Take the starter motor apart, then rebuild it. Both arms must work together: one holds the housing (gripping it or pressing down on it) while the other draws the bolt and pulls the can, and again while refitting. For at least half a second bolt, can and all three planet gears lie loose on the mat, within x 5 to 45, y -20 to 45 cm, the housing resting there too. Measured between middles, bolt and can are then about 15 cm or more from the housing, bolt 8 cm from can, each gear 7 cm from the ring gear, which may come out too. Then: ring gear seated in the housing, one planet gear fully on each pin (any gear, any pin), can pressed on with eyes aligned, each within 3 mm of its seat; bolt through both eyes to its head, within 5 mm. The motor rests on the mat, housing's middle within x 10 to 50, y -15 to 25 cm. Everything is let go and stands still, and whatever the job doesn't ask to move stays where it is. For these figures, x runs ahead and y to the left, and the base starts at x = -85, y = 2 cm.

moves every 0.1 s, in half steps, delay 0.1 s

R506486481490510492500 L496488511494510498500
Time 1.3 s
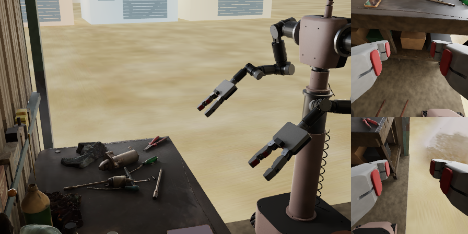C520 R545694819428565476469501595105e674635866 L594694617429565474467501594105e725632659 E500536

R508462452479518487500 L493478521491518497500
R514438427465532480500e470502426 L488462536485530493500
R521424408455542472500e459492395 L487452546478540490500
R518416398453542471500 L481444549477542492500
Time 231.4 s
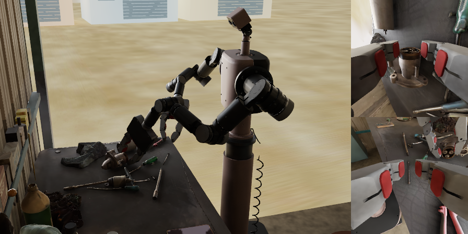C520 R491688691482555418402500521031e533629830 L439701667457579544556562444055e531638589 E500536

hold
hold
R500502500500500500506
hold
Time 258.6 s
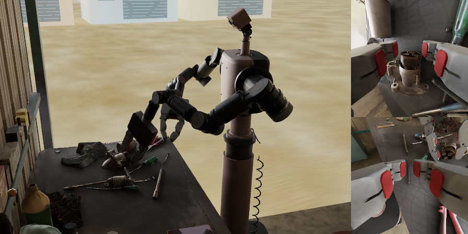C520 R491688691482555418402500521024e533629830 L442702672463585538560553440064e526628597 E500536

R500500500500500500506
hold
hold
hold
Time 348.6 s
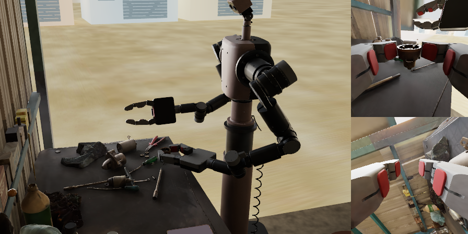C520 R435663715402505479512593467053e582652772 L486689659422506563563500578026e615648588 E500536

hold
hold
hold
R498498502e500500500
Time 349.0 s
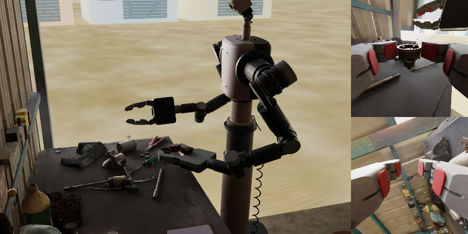C520 R435663715402505479512593467049e582652772 L486689659422506563563500578026e615648588 E500536

R493490507498502500505e496500500
R487480515494506501505e492500497
R480472522490506503500e486500497
R473466532488508503500e484500499
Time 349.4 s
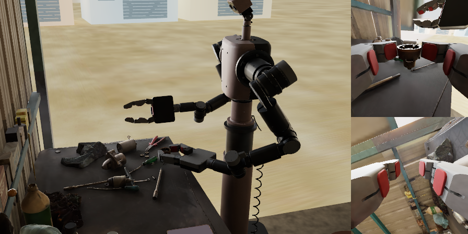C520 R433661717402505482511593465054e582652771 L486689659422506563563500578026e615648588 E500536

R469464539484512501500e478500496
R466460545482514500500e474500496
R464458549480514502500e472500498
R461462553478514500505e470500497
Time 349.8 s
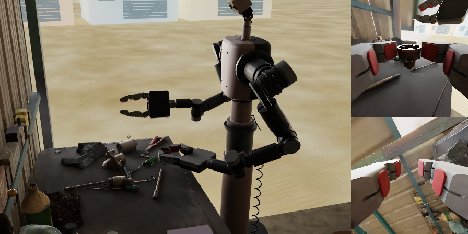C520 R426653727400501491506587451051e577653771 L486689659422506563563500578026e615648588 E500536

R461466557476514498500e468498495
R463472557474516498500e464498495
R463482557472516496500e460496495
R464488551472514494500e460496495
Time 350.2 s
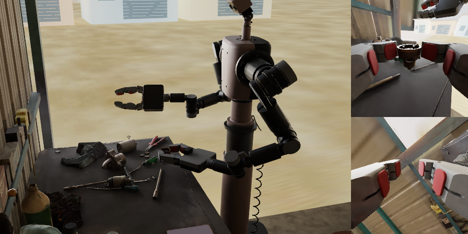C520 R419647739400502502500578437052e570653770 L486689659422506563563500578026e615648588 E500536

R466500545473514490500e458494494
R469510535473512488500e456492494
R470520526471510485505e454490494
R475530512471508481500e454488494
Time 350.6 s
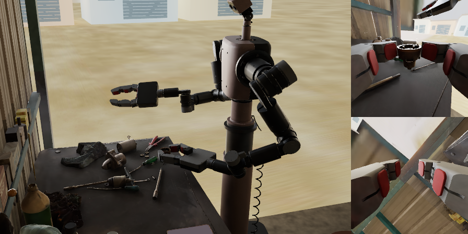C520 R411648749401511512498563422051e561652769 L486689659422506563563500578026e615648588 E500536

R478536496474504480500e454486494
R484542481476500478500e454484494
R491546467478498476500e452482494
R498546450480494474500e453480492
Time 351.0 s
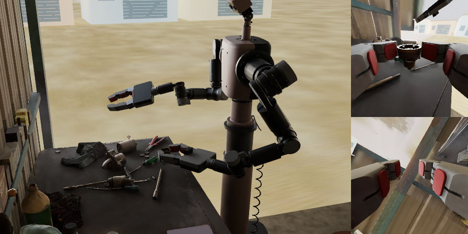C520 R407658750405530512504546411052e552649768 L486689659422506563563500578026e615648588 E500536

R505546436480492472500e455478492
R514544429482490472500e455476492
R523540418486484473505e458476494
R534538413488482471500e460474495
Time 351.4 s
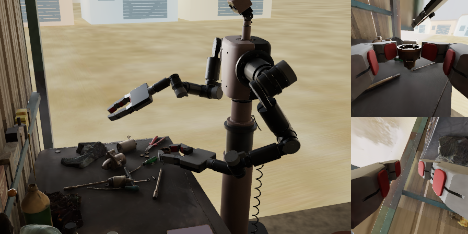C520 R410671734415553499519528406052e541644766 L486689659422506563563500578026e615648588 E500536

R544532411492480473500e460474493
R552526410494478475500e464474495
R560524413496476474500e466474495
R565516419498474476500e466472493
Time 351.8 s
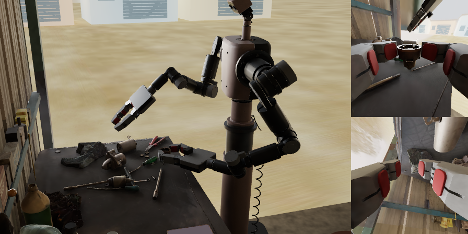C520 R421680715431570483539516409050e533639765 L486689659422506563563500578026e615648588 E500536

R568512428498474478500e472474496
R572508434500474480505e472474496
R571504442502476482505e474474496
R568504452503476484500e476476496
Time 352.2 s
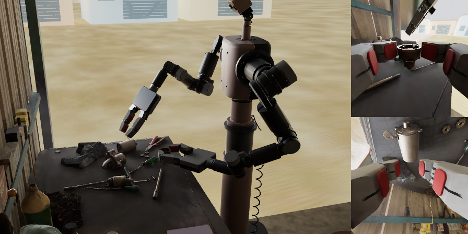C520 R437683699449580470559507419053e526634764 L486689659422506563563500578026e615648588 E500536

R566500459503478486500e480478496
R563500467503480486500e482478496
R554498477505482488500e484480497
R544496482505484492500e488484497
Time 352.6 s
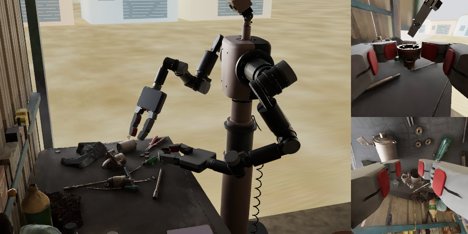C520 R451684691464586465572502430049e522629763 L486689659422506563563500578026e615648588 E500536

R535496485503488494505e492490499
R525498492500492496500e494492499
R512498495e498496500
R504498498e498496498
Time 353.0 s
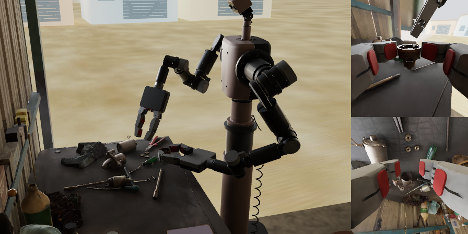C520 R458683688470588464577500437053e521627763 L486689659422506563563500578026e615648588 E500536

hold
hold
hold
hold
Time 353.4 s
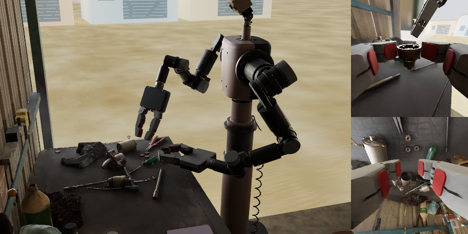C520 R458683688470588464578500437049e520627763 L486689659422506563563500578026e615648588 E500536

R500498500500500498505
hold
hold
hold
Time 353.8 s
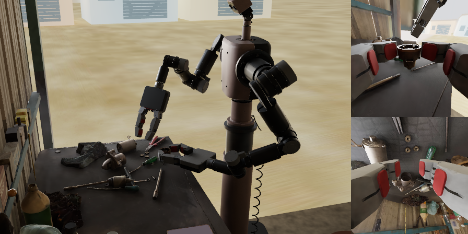C520 R459684688471589464578500437053e520627763 L486689659422506563563500578026e615648588 E500536

hold
hold
R500500500500500500505
R500500500500500500505
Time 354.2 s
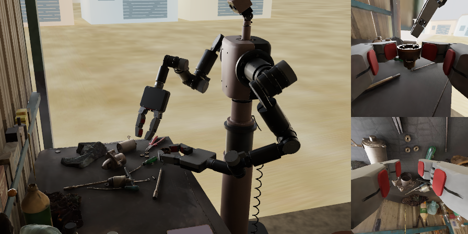C520 R459683688471589464578500437049e520627763 L486689659422506563563500578026e615648588 E500536

hold
hold
hold
hold
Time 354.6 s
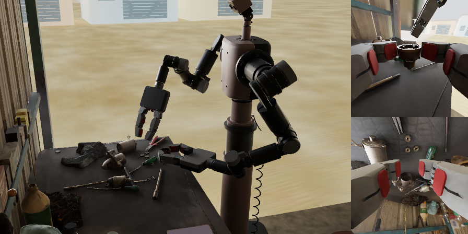C520 R459683688471589464578500437051e520627763 L486689659422506563563500578026e615648588 E500536

hold
R500498498500500500505
R500498500500500500506
hold
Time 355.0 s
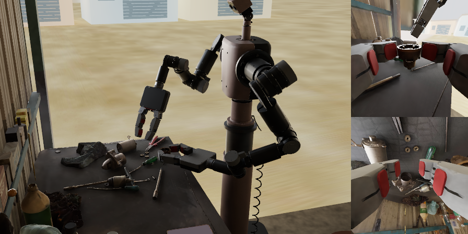C520 R459683688471589464578500437054e520627763 L486689659422506563563500578026e615648588 E500536

hold
hold
hold
hold
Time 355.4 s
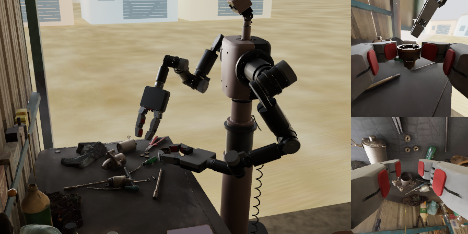C520 R459683688471589464578500437049e520627763 L486689659422506563563500578026e615648588 E500536

hold
hold
hold
hold
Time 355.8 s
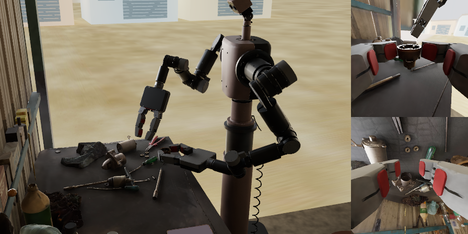C520 R459683688471589464578500437053e520627763 L486689659422506563563500578026e615648588 E500536

hold
hold
hold
hold
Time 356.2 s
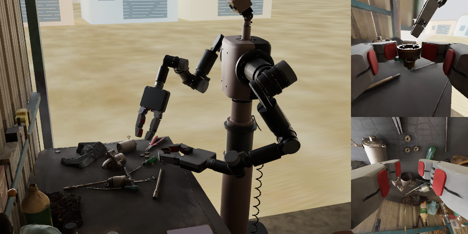C520 R459683688471589464578500437052e520627763 L486689659422506563563500578026e615648588 E500536

hold
hold
hold
hold
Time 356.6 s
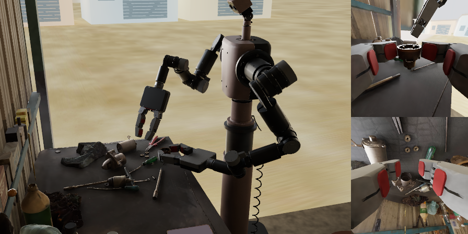C520 R459683688471589464578500437050e520627763 L486689659422506563563500578026e615648588 E500536

hold
hold
hold
hold
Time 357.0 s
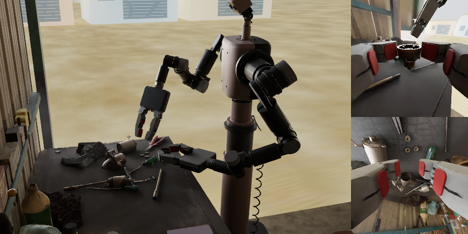C520 R459683688471589464578500437054e520627763 L486689659422506563563500578026e615648588 E500536

hold
hold
hold
hold
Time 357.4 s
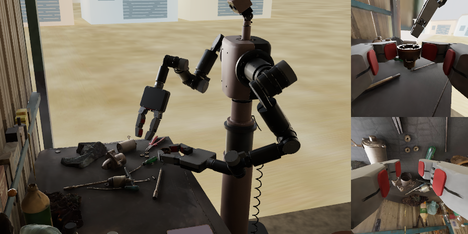C520 R459683688471589464578500437050e520627763 L486689659422506563563500578026e615648588 E500536

hold
R500500498500500500505
hold
hold
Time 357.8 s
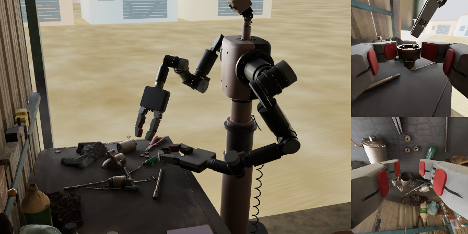C520 R459683688471589464578500437054e520627763 L486689659422506563563500578026e615648588 E500536

hold
hold
hold
hold
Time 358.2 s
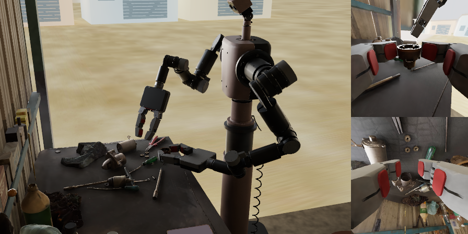C520 R459683688471589464578500437049e520627763 L486689659422506563563500578026e615648588 E500536

R500500500500500500505
hold
hold
hold
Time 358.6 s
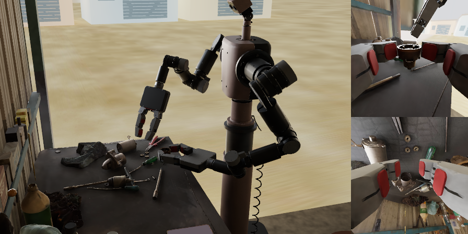C520 R459684688471589464578500437053e520627763 L486689659422506563563500578026e615648588 E500536

hold
hold
hold
R500498502500500500505
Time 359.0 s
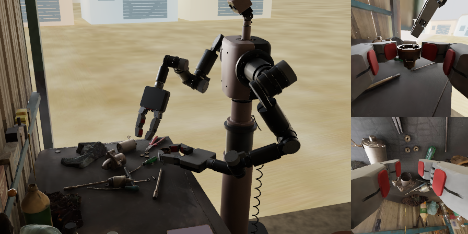C520 R459684688471589464578500437051e520627763 L486689659422506563563500578026e615648588 E500536

hold
hold
hold
hold
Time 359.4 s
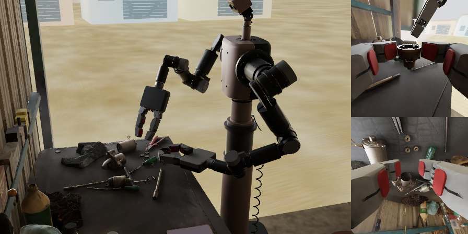C520 R459684688471589464578500437052e520627763 L486689659422506563563500578026e615648588 E500536

hold
hold
R500500500500500500505
hold
